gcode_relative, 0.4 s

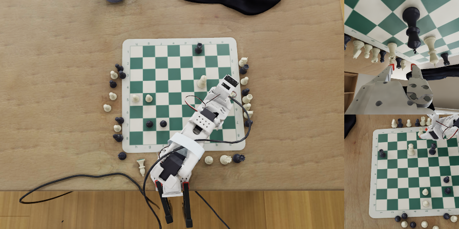R 183 -149 73, 51 -43 -75, 67 74 3, 29. Camera 1 0 715, 20 -2 -98, -7 -100 1

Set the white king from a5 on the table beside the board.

G91 G1 X0.9 Y-1.1 Z1.3 A0.8 B0.9 C-0.2 S30.0
